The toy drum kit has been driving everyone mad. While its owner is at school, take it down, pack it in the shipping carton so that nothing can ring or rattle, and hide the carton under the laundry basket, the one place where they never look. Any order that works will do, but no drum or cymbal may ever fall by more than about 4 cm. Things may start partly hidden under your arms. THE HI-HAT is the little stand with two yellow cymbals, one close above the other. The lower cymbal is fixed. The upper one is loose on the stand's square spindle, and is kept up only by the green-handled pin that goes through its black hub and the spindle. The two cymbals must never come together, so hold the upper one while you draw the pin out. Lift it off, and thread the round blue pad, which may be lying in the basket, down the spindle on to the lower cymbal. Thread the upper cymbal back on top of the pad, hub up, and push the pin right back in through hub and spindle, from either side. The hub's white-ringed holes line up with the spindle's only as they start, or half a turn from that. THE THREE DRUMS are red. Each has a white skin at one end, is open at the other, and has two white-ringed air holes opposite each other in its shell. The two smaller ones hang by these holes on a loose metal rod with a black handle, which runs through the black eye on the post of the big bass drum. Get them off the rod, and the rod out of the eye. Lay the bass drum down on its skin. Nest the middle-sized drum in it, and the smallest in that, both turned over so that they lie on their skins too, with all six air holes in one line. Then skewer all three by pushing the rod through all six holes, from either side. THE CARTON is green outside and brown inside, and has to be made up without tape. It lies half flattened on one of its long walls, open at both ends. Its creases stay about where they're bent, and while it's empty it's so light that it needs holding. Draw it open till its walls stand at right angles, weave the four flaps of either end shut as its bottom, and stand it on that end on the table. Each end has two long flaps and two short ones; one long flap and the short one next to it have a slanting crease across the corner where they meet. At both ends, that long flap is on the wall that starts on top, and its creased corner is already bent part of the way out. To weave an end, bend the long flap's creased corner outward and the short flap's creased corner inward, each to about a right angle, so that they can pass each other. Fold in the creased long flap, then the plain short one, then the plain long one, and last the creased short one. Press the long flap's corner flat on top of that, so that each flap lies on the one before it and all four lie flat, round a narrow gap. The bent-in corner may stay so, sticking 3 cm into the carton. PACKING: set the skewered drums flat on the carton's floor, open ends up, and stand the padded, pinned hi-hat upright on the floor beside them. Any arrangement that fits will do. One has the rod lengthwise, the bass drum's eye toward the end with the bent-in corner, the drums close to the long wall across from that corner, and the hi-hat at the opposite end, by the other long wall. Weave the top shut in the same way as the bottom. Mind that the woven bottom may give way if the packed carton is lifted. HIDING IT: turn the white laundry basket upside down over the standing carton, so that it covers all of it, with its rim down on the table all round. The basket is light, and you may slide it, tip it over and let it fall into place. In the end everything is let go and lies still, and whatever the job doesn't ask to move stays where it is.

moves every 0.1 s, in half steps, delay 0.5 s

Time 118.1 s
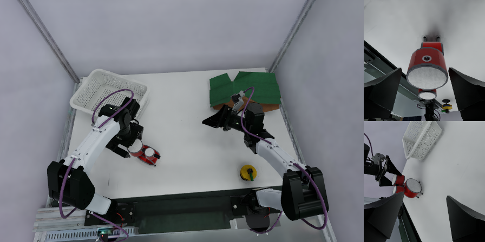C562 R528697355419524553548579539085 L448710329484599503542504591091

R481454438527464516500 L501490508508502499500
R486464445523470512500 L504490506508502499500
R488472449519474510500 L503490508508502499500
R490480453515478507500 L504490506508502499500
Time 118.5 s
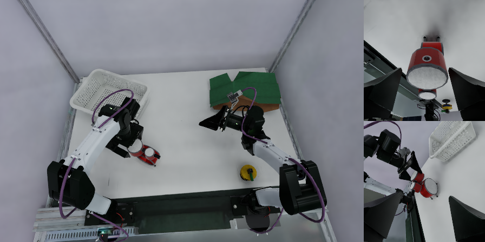C562 R522688349408503538525579556091 L448710329484599503542504591091

R491482459512480507500 L501490508508502499500
R492486469510486505500 L501490508508502499500
R492490473508486505500 L504490506508502499500
R492492473508486505500 L503490508508502499500
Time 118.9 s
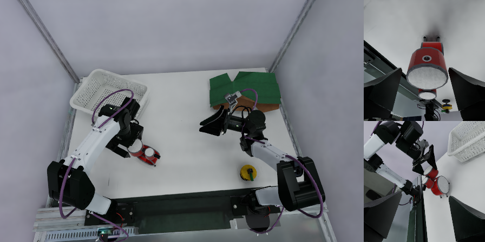C562 R519683342403493522510574567091 L448710329484599503542504591091

R492492471508486505500 L503490508508502499500
R494494473506488502500 L503490508508502499500
R494492477506492502500 L501490508508502499500
R495492484504494502500 L501490508508502499500
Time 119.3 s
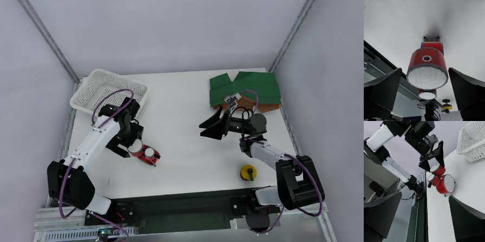C562 R519681337402490514503571571091 L448710329484599503542504591091

R495492488 L502490506508502499500
R495492490 L502490506508502499500
R495492492 L502490506508502499500
R495492492 L502490506506502498500
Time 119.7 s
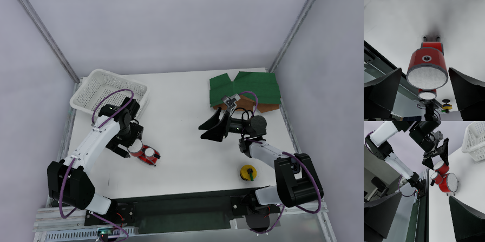C562 R519681335401489509499569573091 L448710329484599503542504591091

R495492492 L502490504506502498500
R495492492 L502490504506502498500
R495494492 L502490504506502498500
R495494492 L502490504506502498500
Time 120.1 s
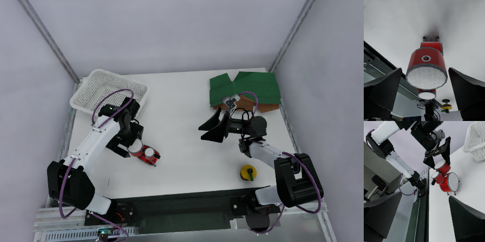C562 R519681334401489508498568573091 L449710329484599503542504591091

R494494494 L502490504506502498500
R496494494 L502492504506502498500
R496494496 L502494504
R496494496 L502498504
R496494496
R496494496
R496494496
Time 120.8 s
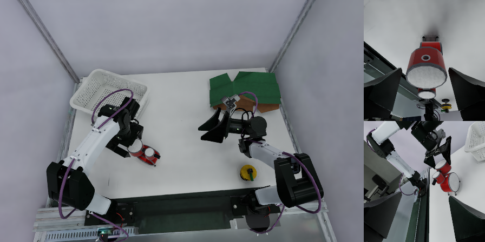C562 R518680334401488507497568573091 L449710329484599505542502591091

R496494496
R496494496
R498496498
hold
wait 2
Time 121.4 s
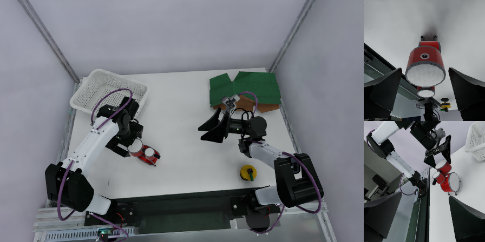C562 R518680333401488507497568573091 L449709330485599506542501591091

hold
L498500500500500500460
L498500500500500500460
L498500500500500500460
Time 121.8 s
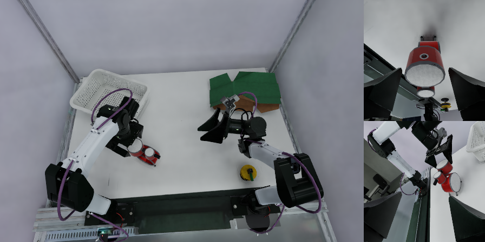C562 R518680333401488506496568573091 L449709330485599507542500591091

L500500498500500500460
L500500498500500500460
L500500498500500500460
hold
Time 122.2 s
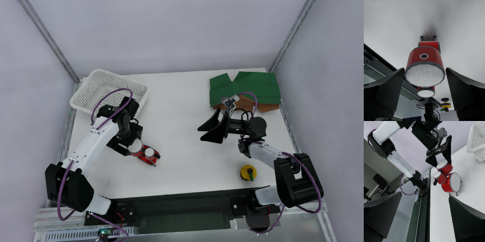C562 R518680333401488506496568573091 L449709330485599507543500590074

hold
hold
hold
L494500502
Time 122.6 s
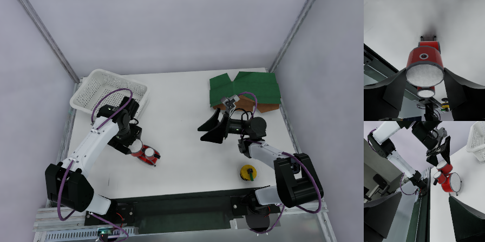C562 R518680333401488506496568573091 L449709330485599507543500590068

L488500505
L477500510
L467498516
L460498519
L458496521
L460496523
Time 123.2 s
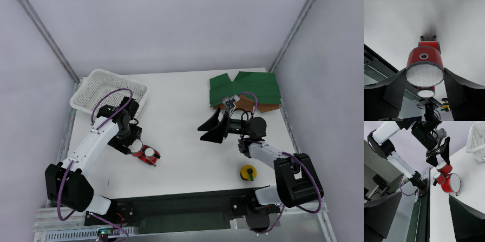C562 R518680333401488507497568573091 L449709330485599507543500590068

L460496525
L462494527
L464494529
L463492533
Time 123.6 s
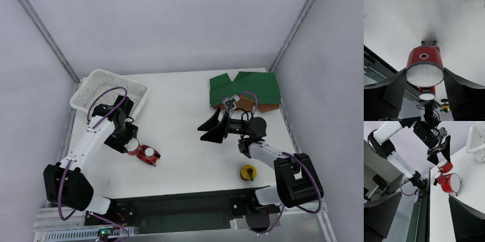C562 R518680333401488507497568573091 L444709332485599507542500591068

L465492535
L469486542504504498490
L472478548508506497490
L505472563519514487490
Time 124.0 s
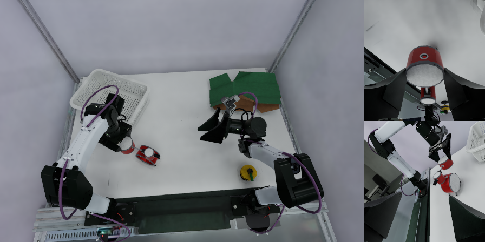C562 R518680333401488507497568573091 L437709333485599506541501591068

L534466575528520480490
L543472567525520482490
L559472573530522478490
L570474576534524477490
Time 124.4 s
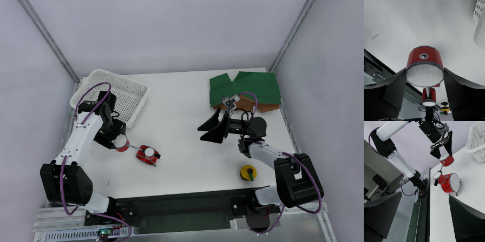C562 R518680333401488507497568573091 L431708336484599506542501591068

L569476569532522478490
L574472576536522477490
L578470578538524475490
L569472569534520479490
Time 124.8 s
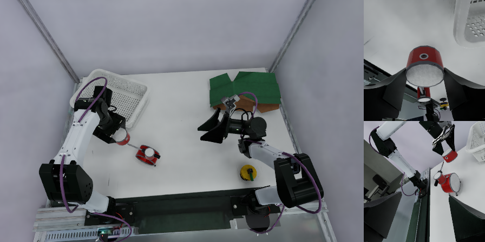C562 R518680333401488507497568573091 L433705342491598515547491588068

L577470572536524477490
L581470572536524475490
L571474566532522476490
L577476568534524475490
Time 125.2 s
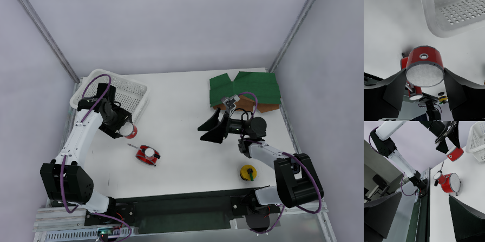C562 R518680333401488507497568573091 L441703349501596527553476581068

L583478573536526475490
L573484564532524478490
L581480568534526477490
L585474573538526473490
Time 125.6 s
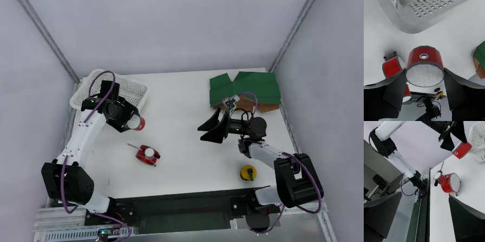C562 R518680333401488507497568573091 L449700357512591540557460572068

L575476566534524477490
L583472569536526475490
L589468573540528473490
L577470564536524477490
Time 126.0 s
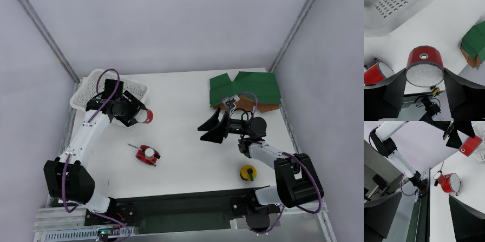C562 R518680333401488507497568573091 L458698364524583550559447560068

L580466552540528475490
L579462538542532473490
L577458512548538474490
L575456488552542474490
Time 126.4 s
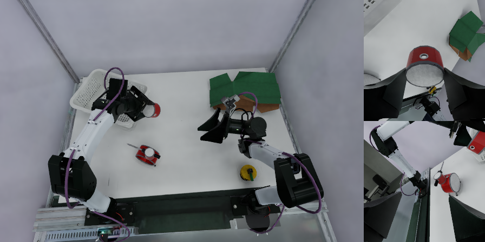C562 R518680333401488507497568573091 L466696371536574557559435548068

L569452463556546476490
L564428449562546475490
L560404444568548473490
L561396440572548471490
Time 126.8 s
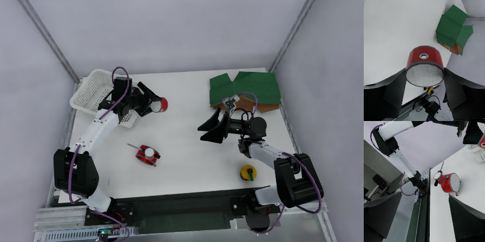C562 R518680333401488507497568573091 L474695376548562562556424533068

L559404436570548473490
L557416432568548475490
L556420430566548477490
L554420426566548475490
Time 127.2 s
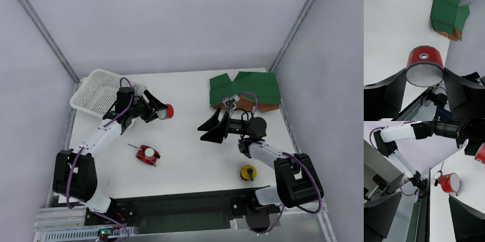C562 R518680333401488507497568573091 L481699369562551560554417514068

L550420424568548475490
L548420419568548475490
L546422419566546477490
L542424423564542477490
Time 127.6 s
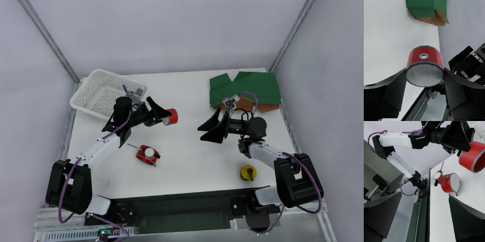C562 R518680333401488507497568573091 L486694359577531556546412486068

L535430434556536480490
L529436442550530482490
L522444452543526485490
L519452455539524487490
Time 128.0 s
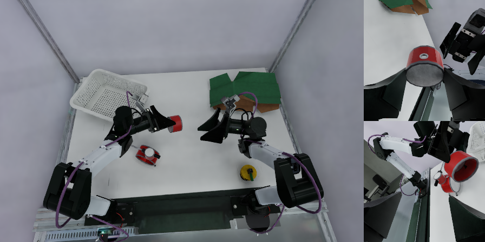C562 R518680333401488507497568573091 L492691349588514545533414462068

L517458459535522489490
L515462463533518488490
L515468465529518490490
L514474471525514492490
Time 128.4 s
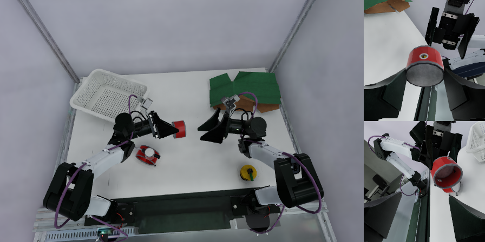C562 R518680333401488507497568573091 L496686341594500534521420443068

L514474473523514492490
L512478475523514492490
L512482479519512493490
L509484485514510495490
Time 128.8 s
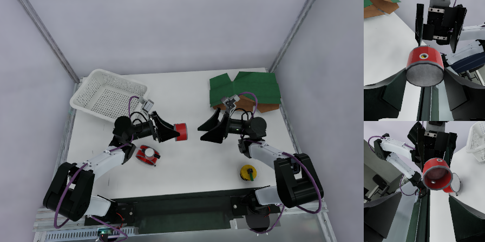C562 R518680333401488507497568573091 L498683336596494526513426434068

L509488489510508497490
L507492490510506497490
L507492492510506497490
L507492492510506497490
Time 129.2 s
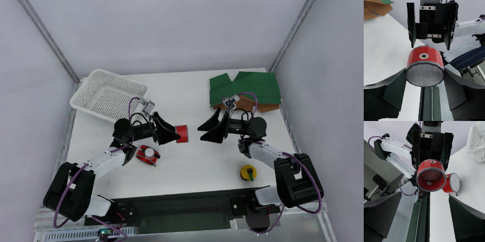C562 R518680333401488507497568573091 L499681333597490522509430429068

L509490493508506497490
L509492493508506497490
L509492493508506497490
L507492492508506497490
L507492492508506497490
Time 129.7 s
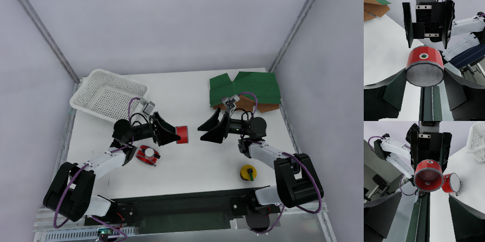C562 R518680333401488507497568573091 L499681333597489520507431428068

L509492493508506497490
L509492493508506497490
L506494494508504497490
L506494494506504496490
L508494495506506498490
L508494495506506498490
L508492495506504496490
L508492495506504496490
L508492495506504496490
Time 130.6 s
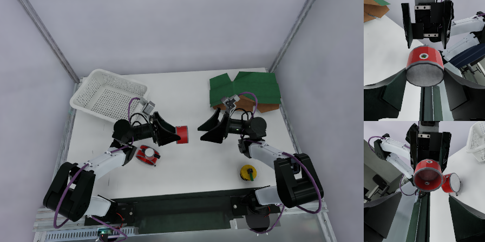C562 R518680333401488507497568573091 L499680332597489520507432427068

L506492494506504496490
L506492496506504496490
L506494496506504498490
L506496498504504498490
L506496498
L506496498
R494500500 L506496496
R490500499 L506496498
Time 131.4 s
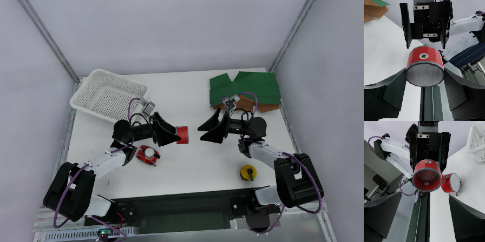C562 R518680333401488507497568573091 L500680332597488519506433426068

R478500498 L506496498
R468500502498500502500 L506496498
R461498505 L506496498
R461496511 L506496498504504498490
R469498518 L504496498
R472496522500506500500 L502492498
R474494522502506500500 L502490498
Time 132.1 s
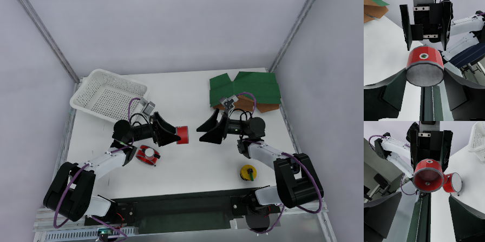C562 R516680332401488505495568573091 L500680332597488519506433426068

R474496520 L502490498
R474498520 L502490500
R476498520 L502492500
R476498520500504500500 L502490500
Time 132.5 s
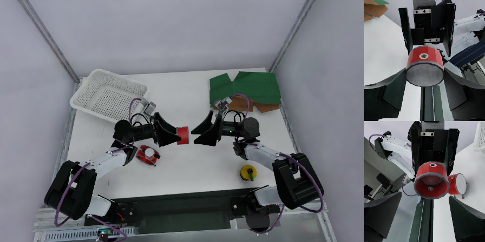C562 R511680330401487504494569572091 L500681332598488518506433426068

R482496521 L502490500
R487496519 L502492500
R490496519 L502492500
R493496517 L502492500
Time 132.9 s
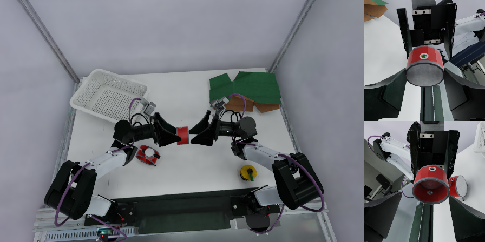C562 R508680330401487504494569572091 L500681332598488518505433426068

R493496517 L502492500
R493496517 L502492500
R493496515 L502492500
R493496515 L502492500
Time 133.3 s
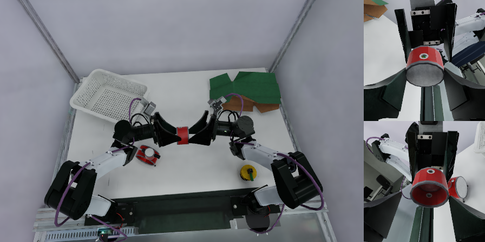C562 R507680330401487505494570571091 L500681332598488518505433426068

R493496515 L502492500
R493496515 L500492502
R493496515 L500492502
R493496514 L500492502
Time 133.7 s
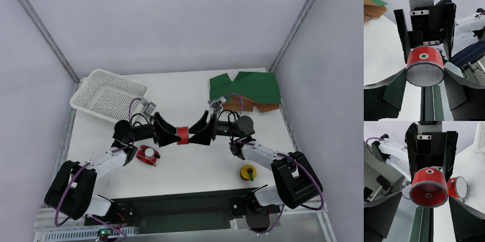C562 R506680331401487505495570571091 L500681332598488518505433426068

R495498508 L500492502
R498500504 L500492502
L500492502
L500492502
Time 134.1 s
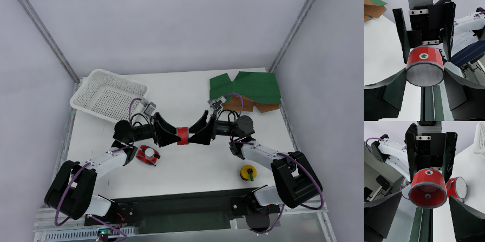C562 R506680331401487505495570571091 L500681331598488517505433426068

L500492502
L500492502
L500492502
L500494502
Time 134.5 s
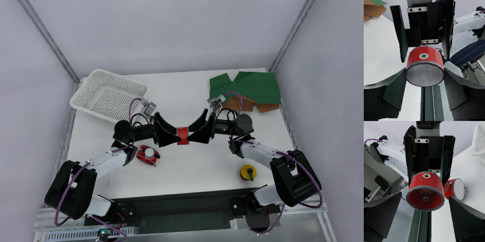C562 R506680332401487506495569572091 L500680331598488517505434425068

L500496502
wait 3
R500500500500500500460
R500500500500500500460
R500500500500500500460
R500502500500500500460
R500502500500500500460
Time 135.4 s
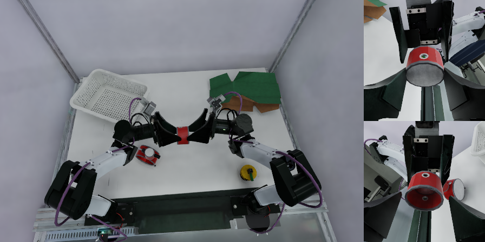C562 R506680333401487506495569572091 L500680332598487517504434425068

R500502500500500500460
R500502500
hold
hold
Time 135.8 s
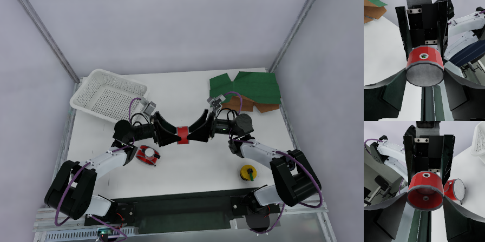C562 R505680333401487506495569572068 L500680332598487517505434425068

hold
L500498500500500500514
L500498500500500500510
L500498500500500500509
hold
R502494498
R502494498
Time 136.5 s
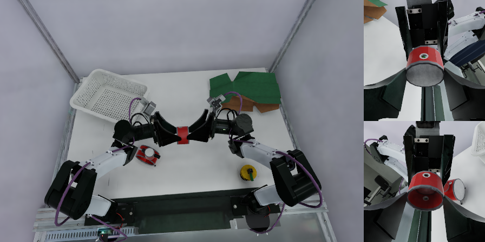C562 R505680333401487506495569572068 L500680332598487517505434425068

R502494498 L500502500500500500509
R502494498 L500502500500500502509
R502494498 L500502500500500500508
R502494498
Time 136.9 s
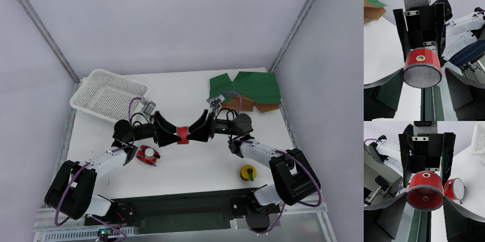C562 R505681333401488506495570571068 L500679332598487517504434425078

R502494498
R502496498
R502496498 L498504500
R500496498 L496504500
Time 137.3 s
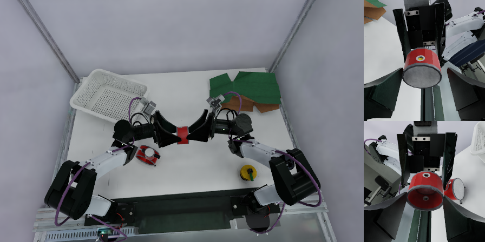C562 R505681333401488506495570571068 L500679332598487517504434425086

R500496498 L482506499
R500496496 L468506498
R508496499 L450508496496496504500
R516496501 L434510493492492505500
R517500511496504500490 L439516487483486511500
R515502519490506497490 L451524484473484514500
R495510538476512494490 L465536485460478519500
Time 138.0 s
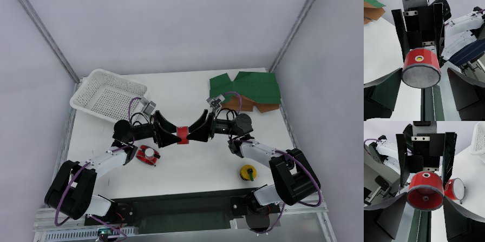C562 R505681333401488506495570571068 L500679331598486516503435424087

R474518552465516489490 L471552492452470524500
R455530567457522483490 L470566502446462528500
R444548574450526478490 L469572506444458530500
R441572566448526470490 L471576508441458532500
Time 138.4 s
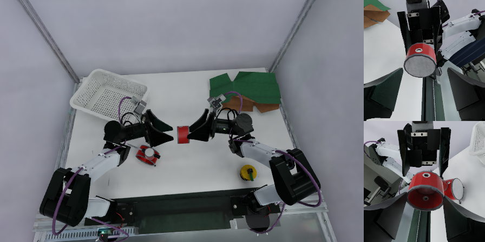C562 R506681334401488507496570571068 L492676332597487520507435424087

R445586560449528464490 L471572510443458532500
R454594551453528460490 L473562506447460532500
R459596541457526457490 L472552502452462530500
R468602530461524453490 L470550498452462530500
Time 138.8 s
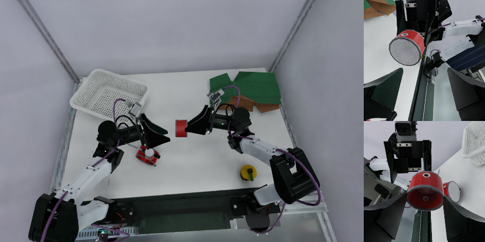C562 R503680341401492515503577564068 L488675329595497531519426435087

R472604520464522449490 L468550496452462530500
R481604509466518447490 L469548492450460530495
R490602499468516445490 L467548489450460530494
R499600490472512444490 L465546489450460530493
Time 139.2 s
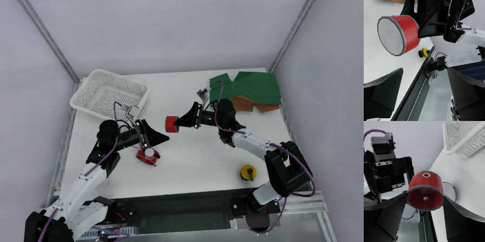C562 R494688349404510526521587544068 L485681330587516546537416460087

R506598480474510442490 L463544489452460528500
R514594473477508440490 L463546489452460528495
R521590467479504440490 L463550487450460530500
R529586462481502438490 L463554487448460530495
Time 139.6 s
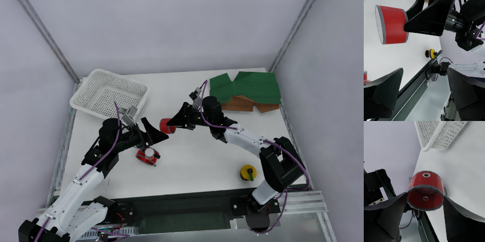C562 R489700352412535533544585527068 L483684330576536555552416484084

R535580459481500438490 L461552485450460530500
R544572453483498437490 L459550483450460530495
R550566450483496437490 L459548479449460532500
R558558448485494437490 L458544479449460532495
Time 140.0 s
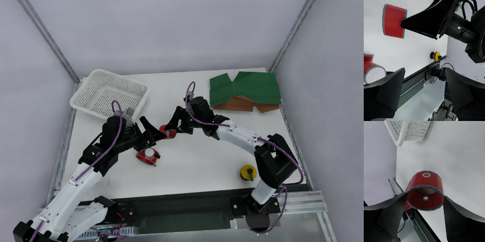C562 R488711350426559532566573516068 L480686329562554557561421509078

R562554447485492437490 L458544477451460532500
R568546445487490435490 L454544474451460532500
R572538445487490435490 L454544470451460532500
R572532447489488439490 L452542468449460532500
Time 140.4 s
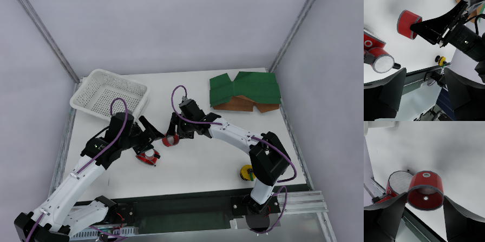C562 R491719346444579527583554512068 L477689329546571553565432535073

R570528453490490443490 L454538468451464532500
R559524464491492455490 L458532469462472529500
R550528472491494465490 L458532467462472529500
R540530479492496473490 L457530465462474527500
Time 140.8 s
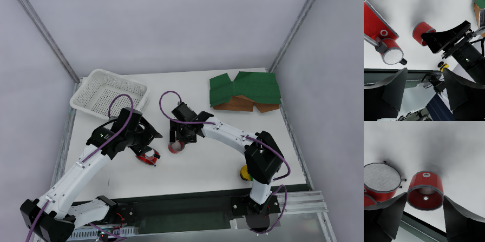C562 R497724340466591522594531514068 L474692328529585544564449558070

R531528482494496477490 L460526467466476525500
R523530484493496483490 L462526469466478525500
R519532483493498485490 L460522469468478526500
R517536485493498487490 L460520471468478526500
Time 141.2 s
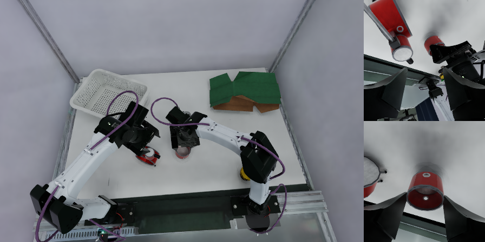C562 R503726335485597519598511518068 L471695328515594531557466575070

R517536485493498489490 L460518471472482524500
R517536485493498489490 L460518469474484522500
R517536483493500489490 L460516469474486522500
R517534483493500489490 L464514473478488520500
